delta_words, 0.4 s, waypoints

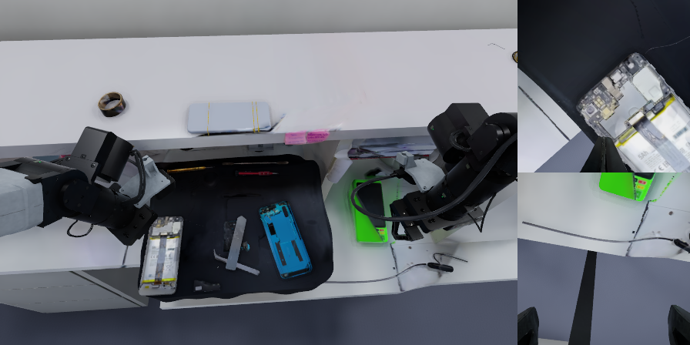R 301 468 202, 0 100 -1, 96 0 27, 82. L -210 519 229, 16 96 24, 79 2 -62, 1. Camera 570, 2 83 56, 100 -3 0

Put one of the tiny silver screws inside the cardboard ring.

R right 0 tipaway 0 close 1 L left 18 up 83 near 7 tipaway 3 ccw 2 tipleft 1 close 1
